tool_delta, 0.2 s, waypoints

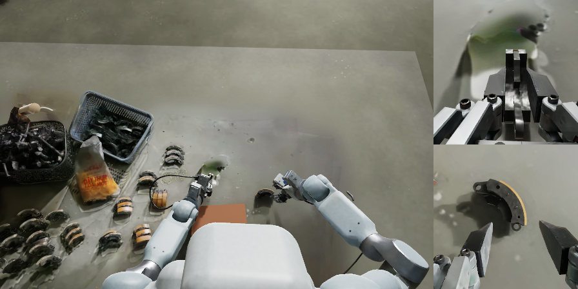R 239 1375 461, -34 90 26, 60 0 80, 49. L -42 1418 540, 29 64 71, 93 -1 -38, 19. Camera 1442, -1 89 45, 100 1 0

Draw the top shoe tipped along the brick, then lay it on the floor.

R497500517500500500499 L494499504500500500481
